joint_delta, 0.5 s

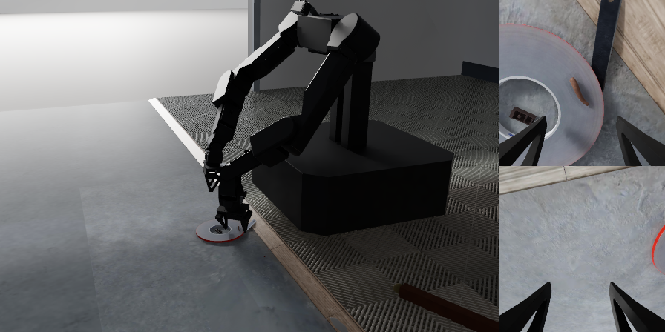R joints -42 26 90 -73 77 53 -24, 386 -176 95, 13 -2 -99, 17 99 0, 61. L joints 37 -5 -71 37 -52 -57 18, 369 81 30, -15 -14 -98, -75 66 2, 72. Camera 900 1687 883, -32 -88 -34, -94 34 0

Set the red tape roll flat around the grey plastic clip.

R500500500500500500500499 L496520492454492531513501
